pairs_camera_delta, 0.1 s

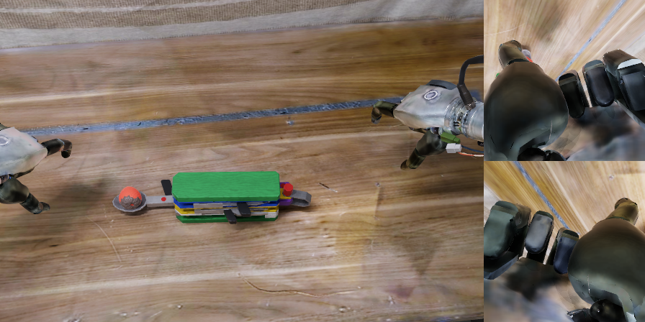R 271 -34 927, -9 41 91, 42 84 -34, 83, tips -22 -113 247, -21 -212 248, 5 -144 145, 30 -140 147, 46 -147 132. L -321 32 881, 2 38 92, 21 -90 37, 83, tips -57 119 236, -56 216 233, -22 150 141, 1 149 140, 15 160 128. Camera 881, 0 -57 -82

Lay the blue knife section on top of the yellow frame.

R: grip=+3 thumb thumb_x=+0 thumb_y=+0 thumb_z=+0 index index_x=+0 index_y=+0 index_z=+0 little little_x=+0 little_y=+0 little_z=+0 | L: position x=-1 y=-2 z=+3 rotation rx=+0.1 ry=+0.1 rz=-0.6 grip=+2 thumb thumb_x=+0 thumb_y=+1 thumb_z=+0
